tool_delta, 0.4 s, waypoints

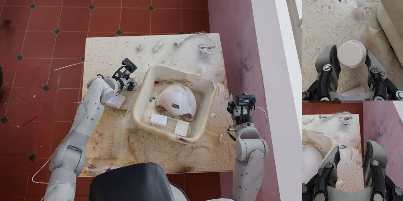R 351 986 403, -2 23 97, 100 0 3, 41. L -103 1138 547, 49 71 51, 72 0 -70, 46. Camera 1206, -1 93 36, 100 1 0

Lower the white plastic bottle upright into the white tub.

R500500500500500500499 L609502392520500480486
